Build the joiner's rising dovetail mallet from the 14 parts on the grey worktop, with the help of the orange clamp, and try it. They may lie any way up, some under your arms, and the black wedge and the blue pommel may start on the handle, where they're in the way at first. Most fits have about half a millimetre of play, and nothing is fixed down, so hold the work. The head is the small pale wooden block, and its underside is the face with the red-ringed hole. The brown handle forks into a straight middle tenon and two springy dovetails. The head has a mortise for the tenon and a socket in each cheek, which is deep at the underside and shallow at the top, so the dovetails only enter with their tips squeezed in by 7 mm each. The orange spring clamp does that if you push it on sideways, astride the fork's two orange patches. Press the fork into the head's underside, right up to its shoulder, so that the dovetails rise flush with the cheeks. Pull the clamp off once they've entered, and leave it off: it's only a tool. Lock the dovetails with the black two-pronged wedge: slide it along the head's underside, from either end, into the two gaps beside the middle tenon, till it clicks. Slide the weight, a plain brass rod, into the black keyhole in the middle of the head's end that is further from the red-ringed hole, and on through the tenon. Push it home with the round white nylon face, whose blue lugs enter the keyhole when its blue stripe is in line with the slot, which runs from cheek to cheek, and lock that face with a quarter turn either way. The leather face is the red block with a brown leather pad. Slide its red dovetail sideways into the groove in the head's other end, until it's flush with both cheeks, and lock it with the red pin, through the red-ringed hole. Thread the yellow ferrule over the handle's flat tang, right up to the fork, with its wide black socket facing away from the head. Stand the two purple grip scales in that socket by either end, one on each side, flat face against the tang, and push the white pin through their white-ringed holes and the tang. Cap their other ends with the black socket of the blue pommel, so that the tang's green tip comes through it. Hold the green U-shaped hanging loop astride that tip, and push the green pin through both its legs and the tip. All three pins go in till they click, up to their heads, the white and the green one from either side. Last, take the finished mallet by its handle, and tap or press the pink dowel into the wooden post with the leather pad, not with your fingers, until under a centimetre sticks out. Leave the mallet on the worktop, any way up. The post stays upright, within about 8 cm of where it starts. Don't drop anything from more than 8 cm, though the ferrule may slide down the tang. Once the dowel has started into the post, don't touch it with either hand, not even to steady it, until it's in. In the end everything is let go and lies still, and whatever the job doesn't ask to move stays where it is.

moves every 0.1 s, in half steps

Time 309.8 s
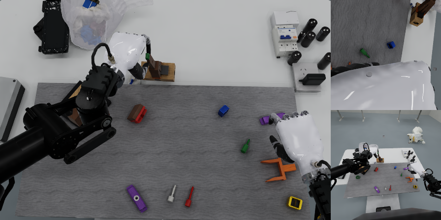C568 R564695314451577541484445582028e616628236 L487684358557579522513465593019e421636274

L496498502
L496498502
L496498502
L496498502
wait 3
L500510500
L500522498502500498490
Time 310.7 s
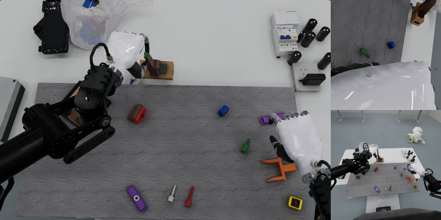C568 R564695314451577541484445582028e616628236 L486684359557579523512464593019e420637274

L499532494
L501534492
L496526496
L490518497
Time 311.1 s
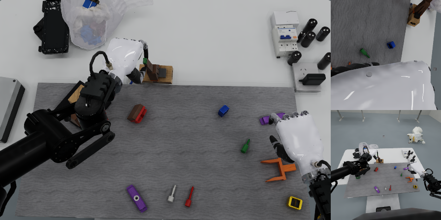C568 R564695314451577541484445582028e616628236 L485690358558578523512464593019e420639273

L480508500
L472504501
L470502501
L470502501500498502490
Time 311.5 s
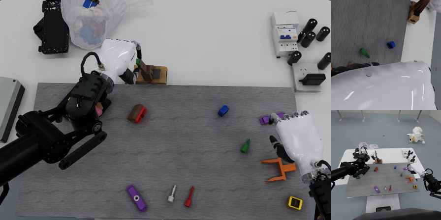C568 R564695314451577541484445582028e616628236 L480691358557579523512464593019e417639272

L470500501
L470500501
L458502504500500502490
L448502505500500504490
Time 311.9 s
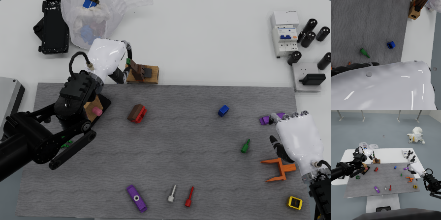C568 R564695314451577541484445582029e616628236 L474691359556579523513464592019e413638270

L440502506
L438504506500498504490
L438504506501498506490
L436504506
